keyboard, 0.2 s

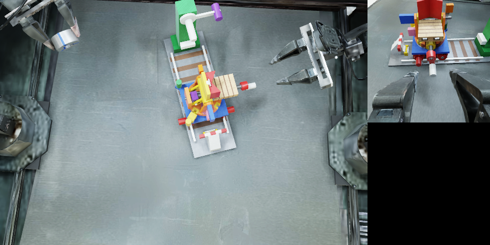R 228 804 329, -90 38 -22, -24 0 97, 42. L -274 766 394, 49 54 -69, 87 -27 41, 56. Camera 948, 1 97 25, 100 -1 0

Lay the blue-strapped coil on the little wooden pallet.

R> x1 L> d16 r6 w13 i4 e7 x41
